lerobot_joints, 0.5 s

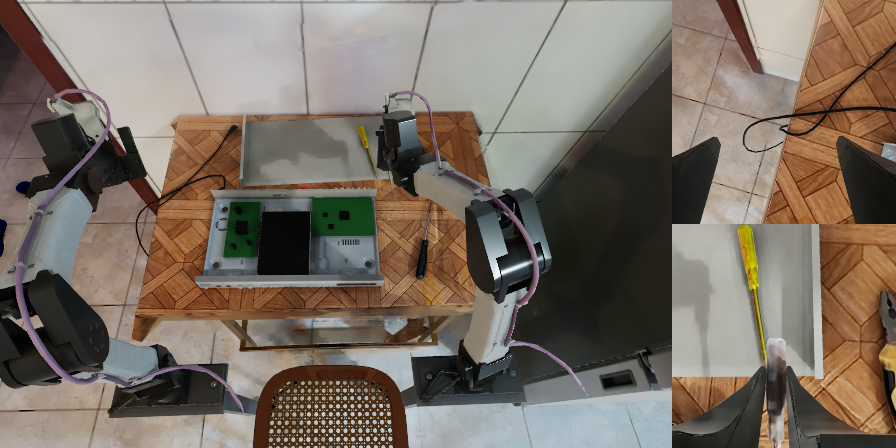R joints 19 112 77 0 14 11, 514 -172 104, 83 2 -56, 2 -100 -1, 15. L joints 16 88 70 -19 1 0, 420 428 191, 78 21 -59, 26 -96 1, 87. Camera -85 -13 856, 47 -3 -88, -3 -100 1
{"right_j1.pos": 18.6, "right_j2.pos": 112.1, "right_j3.pos": 77.3, "right_j4.pos": -0.4, "right_j5.pos": 14.0, "right_j6.pos": 10.6, "right_grip.pos": 17, "left_j1.pos": 16.1, "left_j2.pos": 87.7, "left_j3.pos": 69.9, "left_j4.pos": -18.5, "left_j5.pos": 0.9, "left_j6.pos": 0.1, "left_grip.pos": 100}

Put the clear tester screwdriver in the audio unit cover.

{"right_j1.pos": 21.0, "right_j2.pos": 130.5, "right_j3.pos": 104.0, "right_j4.pos": -10.6, "right_j5.pos": 10.2, "right_j6.pos": 7.2, "right_grip.pos": 0, "left_j1.pos": 16.1, "left_j2.pos": 87.7, "left_j3.pos": 69.9, "left_j4.pos": -18.5, "left_j5.pos": 0.9, "left_j6.pos": 0.1, "left_grip.pos": 100}
